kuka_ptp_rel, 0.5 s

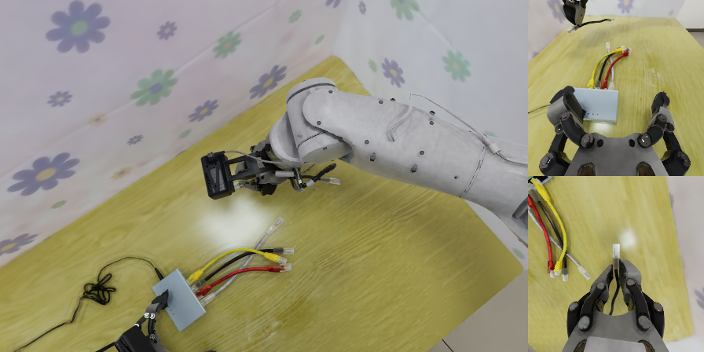R joints -26 -53 23 -69 -33 -35 53, 524 -160 74, 19 42 -89, 91 -41 0, 10. L joints 38 -56 -2 -55 70 -39 48, 389 72 49, 5 -97 -24, -100 -5 0, 120. Camera 364 -76 758, 21 -16 -96, -63 -78 -1

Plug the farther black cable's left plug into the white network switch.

R: PTP_REL {A1 1.76, A2 -7.10, A3 -1.64, A4 5.27, A5 -6.73, A6 -17.19, A7 -5.11}
R: GRIP(0.0)
L: PTP_REL {A1 0.06, A2 -0.23, A3 -0.04, A4 0.56, A5 0.16, A6 -0.19, A7 0.53}
